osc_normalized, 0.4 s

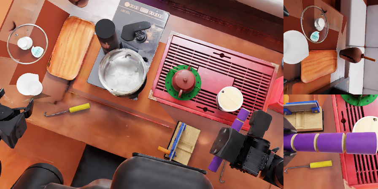R 207 -230 183, 7 14 -99, -24 -96 -15, 29. L 245 496 121, 86 -10 -49, -12 -99 0, 103. Camera 156 37 1252, 15 3 -99, 21 -98 0

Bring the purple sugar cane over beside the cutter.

[0.109, 0.551, -0.149, 0.392, 0.160, -0.473, 1.00, 0.000, 0.000, 0.000, 0.000, 0.000, 0.000, -0.98]
